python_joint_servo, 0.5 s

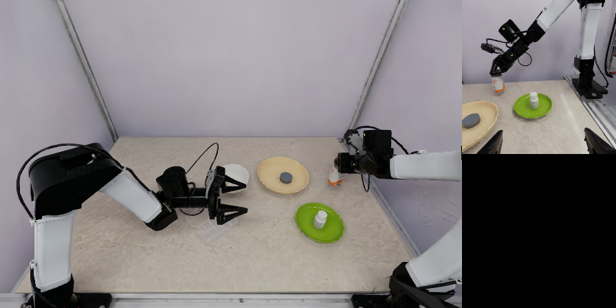R joints 1 90 46 5 0 -1, 432 -400 123, 79 2 -61, -2 100 0, 43. L joints -49 115 44 73 41 -1, 225 -29 171, -1 -100 3, -100 1 -2, 79. Camera -175 0 653, 77 0 -63, 0 -100 0
right.servo_j([0.012, 1.575, 0.809, 0.094, -0.007, -0.016])
right.gripper.move(0.043)
left.servo_j([-0.848, 2.006, 0.768, 1.276, 0.715, -0.013])
left.gripper.move(0.079)

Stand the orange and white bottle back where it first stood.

right.servo_j([0.004, 1.624, 0.764, 0.209, 0.008, -0.018])
right.gripper.move(0.036)
left.servo_j([-0.847, 2.002, 0.769, 1.268, 0.717, -0.023])
left.gripper.move(0.080)
